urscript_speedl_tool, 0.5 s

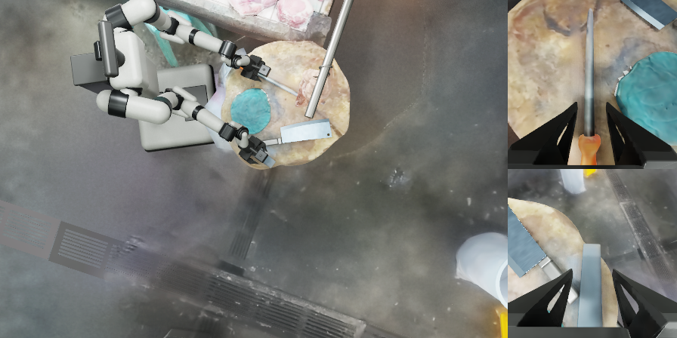R -32 1936 59, 53 75 -39, -59 0 -81, 63. L -27 1958 420, 53 79 -29, -47 -1 -88, 45. Base. Camera 2003, -3 100 0, 100 3 0

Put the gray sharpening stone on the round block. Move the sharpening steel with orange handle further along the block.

speedl(in_tool([-0.033, -0.002, 0.060, -0.04, 0.02, 0.03]), a=5) # right
rq_move(76) # right
speedl(in_tool([-0.022, -0.010, 0.042, 0.01, 0.01, 0.01]), a=5) # left
rq_move(124) # left
set_base([0.000, 0.000, 0.000])
